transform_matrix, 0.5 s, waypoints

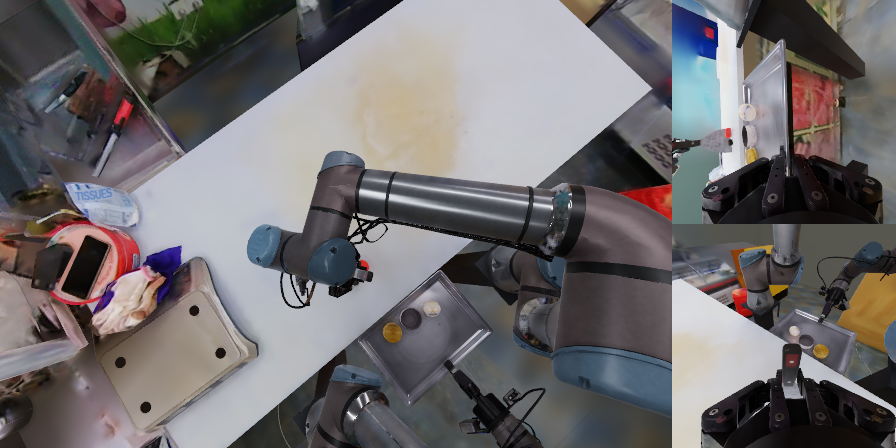R 286 36 156, -52 -37 -77, -59 80 1, 26. L -104 -13 -18, 80 1 -60, -60 0 -80, 7. Camera 332 78 904, 12 -10 -99, -62 -78 0
right matrix: -0.615 -0.595 -0.518 0.286 -0.466 0.804 -0.369 0.036 0.636 0.015 -0.772 0.156; gripper: 0.026
left matrix: 0.008 -0.595 0.803 -0.104 -1.000 0.000 0.010 -0.013 -0.006 -0.804 -0.595 -0.018; gripper: 0.007

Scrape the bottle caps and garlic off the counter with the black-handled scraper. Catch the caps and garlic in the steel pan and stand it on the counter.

right matrix: -0.646 -0.539 -0.540 0.161 -0.426 0.842 -0.331 -0.050 0.633 0.016 -0.774 0.156; gripper: 0.000
left matrix: 0.008 -0.596 0.803 -0.105 -1.000 0.000 0.010 -0.013 -0.006 -0.803 -0.596 -0.018; gripper: 0.000
